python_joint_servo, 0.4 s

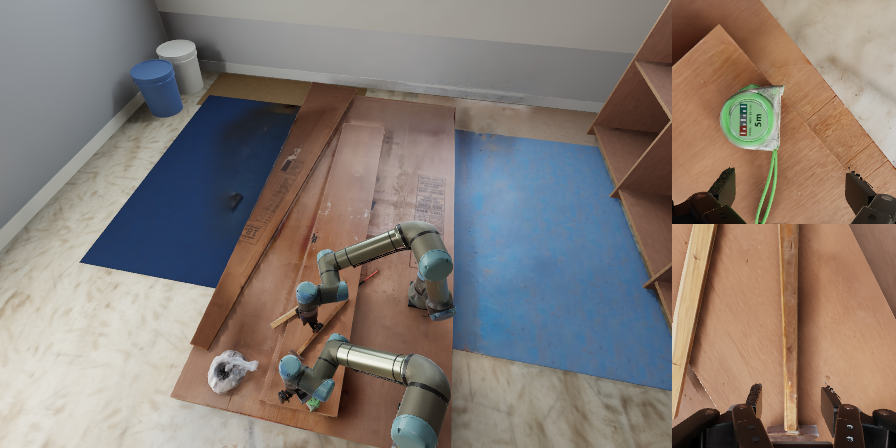R joints 113 -73 96 -113 -90 -39, 491 47 152, 1 1 -100, -88 47 0, 52. L joints 74 -85 119 -124 -91 25, 479 303 98, 0 0 -100, 65 76 0, 88. Camera 239 687 1669, 13 -62 -77, -98 -21 0
right.servo_j([1.964, -1.278, 1.670, -1.980, -1.577, -0.679])
right.gripper.move(0.052)
left.servo_j([1.297, -1.489, 2.074, -2.167, -1.582, 0.439])
left.gripper.move(0.088)

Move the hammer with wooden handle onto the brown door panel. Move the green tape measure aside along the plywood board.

right.servo_j([1.990, -1.224, 1.648, -2.003, -1.581, -0.660])
left.servo_j([1.281, -1.546, 2.128, -2.165, -1.582, 0.492])
left.gripper.move(0.087)
